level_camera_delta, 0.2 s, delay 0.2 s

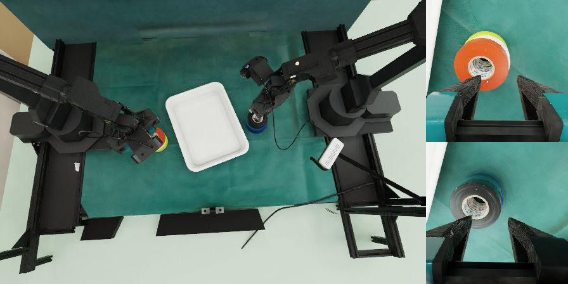R 167 709 318, -9 100 -1, 75 8 66, 42. L -229 711 215, 7 100 -2, -75 4 -66, 42. Camera 807, -1 96 28, 100 1 0

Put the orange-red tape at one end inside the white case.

R500500500500500500501 L501521501501501505501
